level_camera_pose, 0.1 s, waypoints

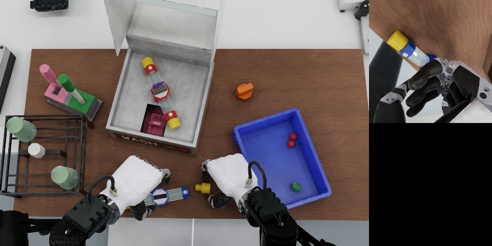R 20 931 106, -66 74 -16, -20 3 98, 23, tips -56 114 185, -63 163 203, -63 120 151, -83 124 141, -103 129 132. L -79 898 88, 46 86 -24, 47 0 88, 52, tips 35 104 188, 38 190 198, 43 127 147, 64 131 139, 85 135 132. Camera 976, -3 96 26, 100 3 0
R505733276434574484480503598023t500500500i500500500m500500500r500500500l500500500 L480724272546586476547500588052t500500500i500500500m500500500r500500500l500500500

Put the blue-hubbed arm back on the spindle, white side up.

R505733277434574484480504598001 L480725272545586475547500588058t500501500i500499500
